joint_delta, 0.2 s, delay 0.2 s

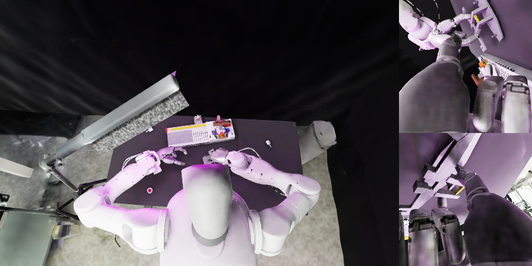R joints 63 -50 2 107 -110 14 -7, 349 -36 58, -13 22 -97, -84 -54 -1, 40, tips -47 -71 199, -46 -123 200, -26 -79 97, -5 -80 91, 14 -85 82. L joints 48 -69 17 104 -60 6 2, 363 131 121, -29 -83 -48, 90 -6 -43, 65, tips -50 66 196, -51 144 196, -22 83 95, -3 85 90, 15 90 78. Camera 7 29 1301, 40 1 -91, 1 -100 -1

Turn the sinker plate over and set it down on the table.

R495503498492496489505460r500500500 L500500500500500500500502t500500500i500500500m500500500
